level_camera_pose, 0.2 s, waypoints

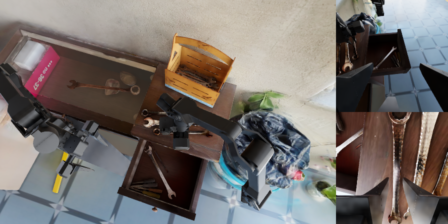R 56 859 250, 1 100 -2, 2 2 100, 25. L -232 704 117, 70 65 -31, -41 1 -91, 86. Camera 881, 0 93 37, 100 0 0
R514715313501600498502502600025 L442676279570565469459501409086

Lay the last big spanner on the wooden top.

R510709305501600498510502599026 L442676279569565469459501409086
